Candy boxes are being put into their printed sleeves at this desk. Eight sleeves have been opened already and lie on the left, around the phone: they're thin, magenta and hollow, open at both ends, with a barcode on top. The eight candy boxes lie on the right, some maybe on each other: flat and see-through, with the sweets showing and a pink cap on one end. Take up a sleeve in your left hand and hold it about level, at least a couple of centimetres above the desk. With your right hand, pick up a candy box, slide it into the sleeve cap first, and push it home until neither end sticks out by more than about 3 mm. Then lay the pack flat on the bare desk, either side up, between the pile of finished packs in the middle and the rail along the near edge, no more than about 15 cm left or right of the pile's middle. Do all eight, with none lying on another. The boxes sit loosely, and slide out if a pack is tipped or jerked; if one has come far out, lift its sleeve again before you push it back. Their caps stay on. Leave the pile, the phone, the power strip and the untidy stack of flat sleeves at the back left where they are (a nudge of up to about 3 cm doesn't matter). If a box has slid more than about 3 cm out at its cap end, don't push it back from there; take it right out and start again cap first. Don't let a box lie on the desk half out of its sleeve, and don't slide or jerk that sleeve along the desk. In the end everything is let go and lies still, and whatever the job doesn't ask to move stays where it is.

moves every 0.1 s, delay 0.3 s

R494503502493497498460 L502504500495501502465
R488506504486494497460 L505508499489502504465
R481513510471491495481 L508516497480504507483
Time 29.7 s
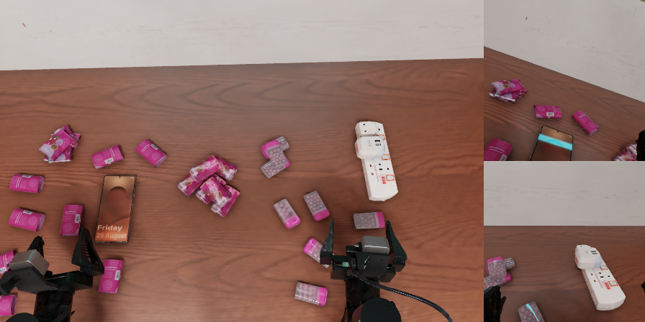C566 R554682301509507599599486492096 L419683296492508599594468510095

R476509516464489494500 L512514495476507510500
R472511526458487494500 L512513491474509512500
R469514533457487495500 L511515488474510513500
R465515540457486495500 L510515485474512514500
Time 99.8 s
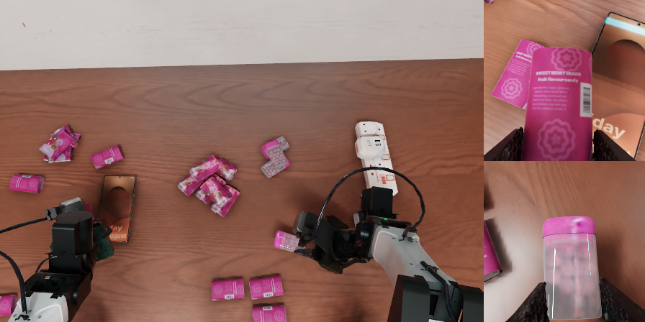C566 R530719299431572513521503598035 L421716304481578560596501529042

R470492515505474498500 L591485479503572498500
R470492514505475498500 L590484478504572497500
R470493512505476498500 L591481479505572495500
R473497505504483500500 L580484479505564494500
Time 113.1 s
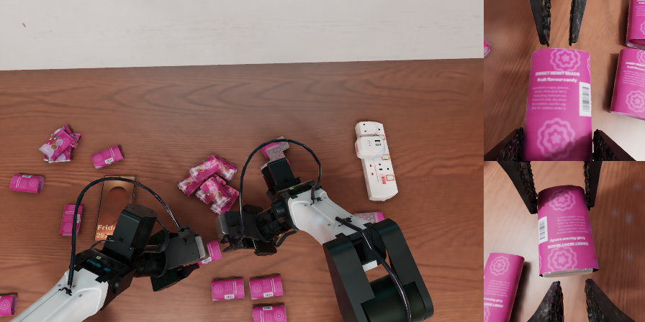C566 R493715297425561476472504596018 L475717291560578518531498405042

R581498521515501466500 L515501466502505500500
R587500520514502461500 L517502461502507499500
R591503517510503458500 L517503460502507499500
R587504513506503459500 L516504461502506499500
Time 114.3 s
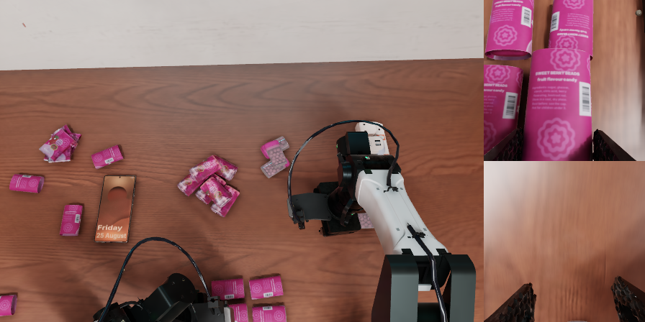C566 R543713310480598497485500599054 L489723262565576507510500401042

R506504494498501497500 L498505498
R506504494498501498500
R504503495
R503502497
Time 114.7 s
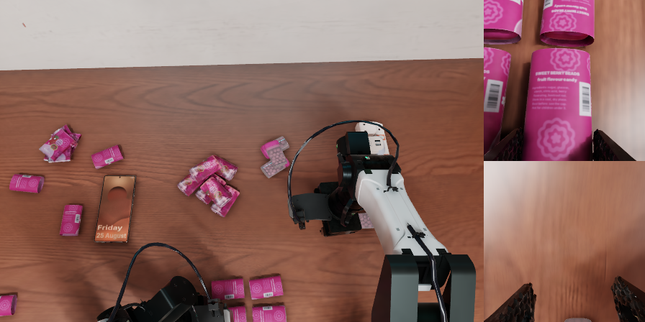C566 R544713310482598497485501599054 L489729262564577506510499401042

R502501499
hold
hold
hold
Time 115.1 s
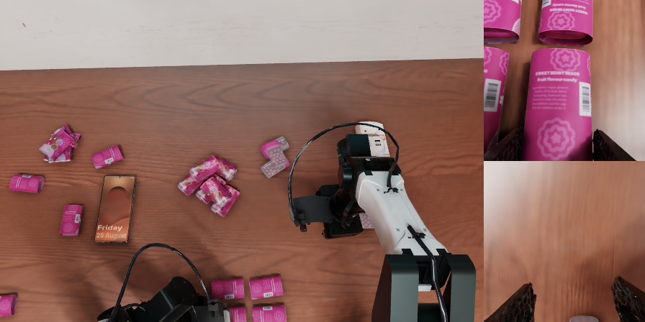C566 R545714309484599495486502599054 L489729261564577506510499400042

hold
R505498503501500498500 L500500501500500500514
R510497506502500495500 L500500501500500500510
R522499508501499490500 L505489503501500499500
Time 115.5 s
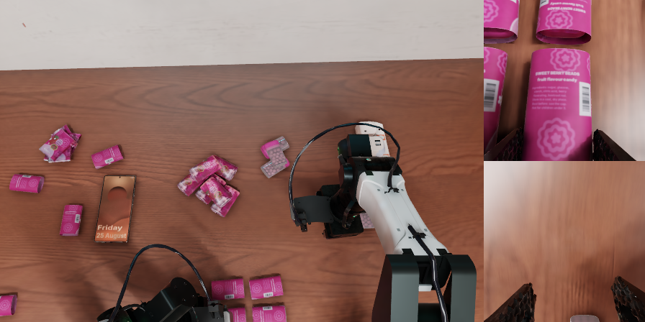C566 R545714309484599496486502599054 L489729261564577506509500400042

R531501509500498486500 L509479506502500497500
R539500512501499482500 L506465515503498496509
R542500514501499480500 L504453525504497494509
R543501514501500480500 L488453541504495496500
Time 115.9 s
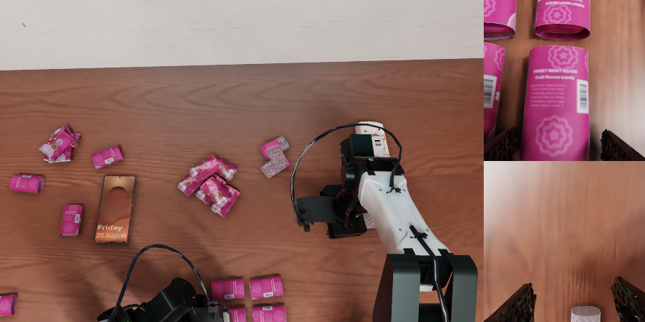C566 R549714309489599496488503599054 L488730261562578505509500400052

R543501515500500480500 L476456552504496497500
R535503511500502483500 L466464560503497498500
R527506509501503486500 L463469562503500497500
R517512506501502491500 L462474564504502497500
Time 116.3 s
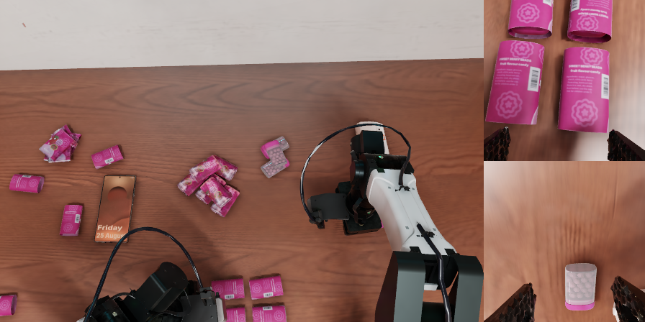C566 R559714311504600498490502599054 L484722266560580508514500401060

R510519501498501495500 L461477564505503498500
R505519496496501497500 L460478566506503498500
R503515496495501498500 L458479567506502498500
R502510497496501499500 L455484568505500500500
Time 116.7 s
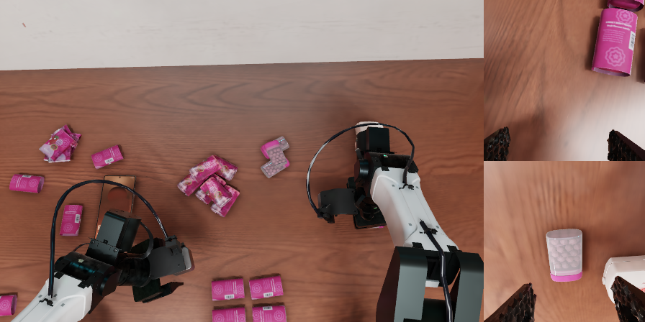C566 R567714315518598503492498600054 L467716285555583512527496404060

R501509498497500499500 L452488568505499502500
R501508498 L450491568504498502500
R501509498497500499500 L449493568503497503500
R501507498 L448496567503496503500
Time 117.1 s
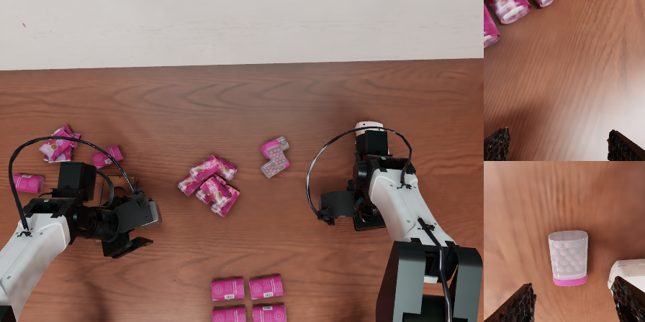C566 R568717315520598502493499600054 L449712308552584513531496405060

R500505499 L447499567502495504500
L446502565501494503500
L446505565501493503500
L460512554500495501500
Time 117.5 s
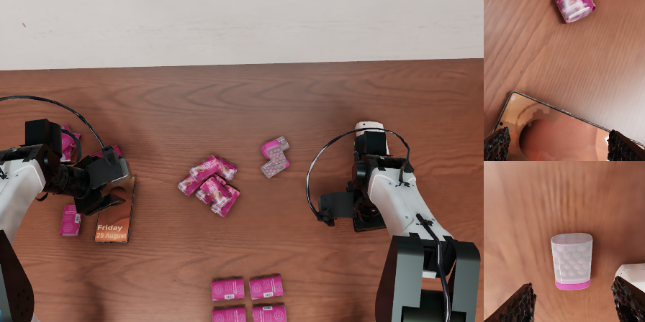C566 R569718314521598500493502600054 L431712330548586517536498407060

L474517544
L488516525
L493512513
L495504506
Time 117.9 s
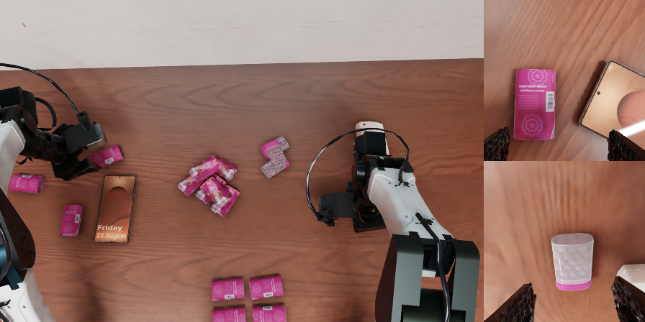C566 R569719314521598500493502600054 L416715349544588519542499409060

L496499506
L496498506
L496498505
L496499505
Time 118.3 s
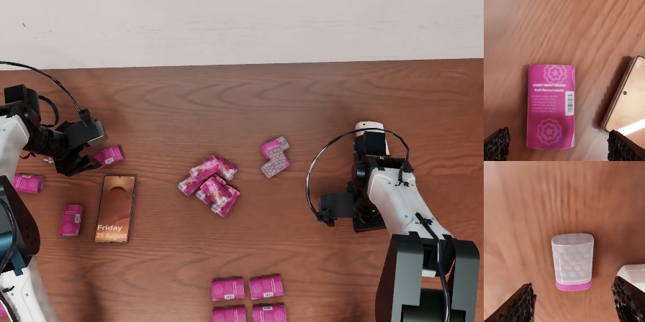C566 R569719314521598500493502600054 L414720352544588517541497409060

L496499505
L497499503
L497499501
hold
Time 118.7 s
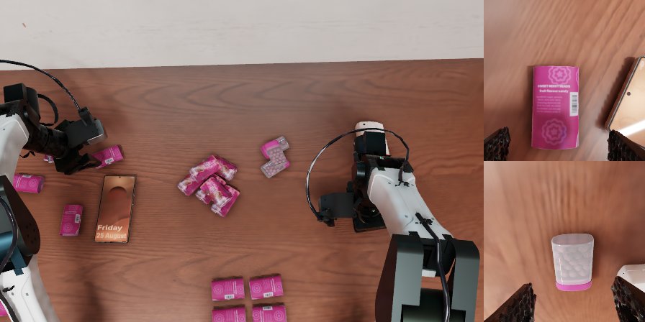C566 R569719314521598499493502600054 L414720353544588518541498409060

hold
hold
L502500499
hold
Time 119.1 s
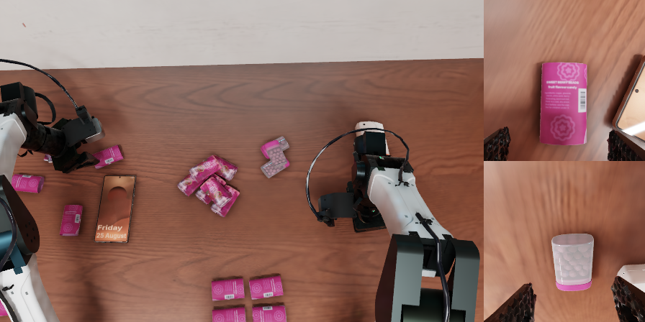C566 R569719314521598499493502600054 L413720354544588519542499409060

hold
hold
hold
R501507501500503500500 L501512494497500499500
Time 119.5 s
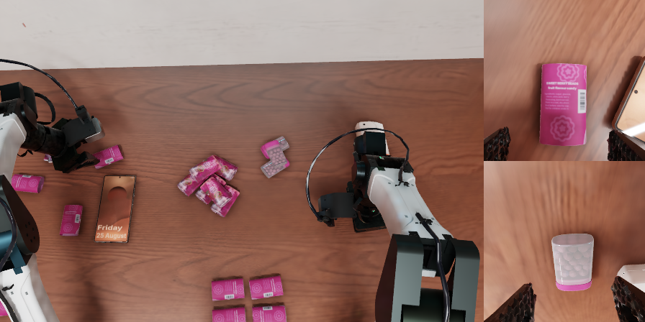C566 R569719314521598499493502600054 L413719354544587519542499409060

R502514502501505501500 L501523489495500499500
R502522501500505501500 L501532488495500499500
R501525499500505501500 L500536489496500499500
R501522498499501501500 L499527496499500500500
R501518497498498501500 L498517501501500501500
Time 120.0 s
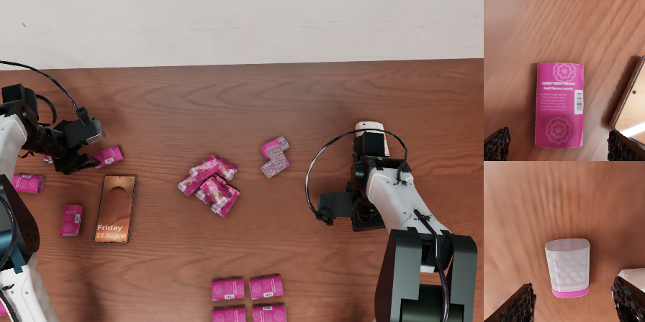C566 R569722315521598500495501600054 L413722353545587518542497409060

R501509499 L498509501
R501504499 L499507498
L500507496
L500507496
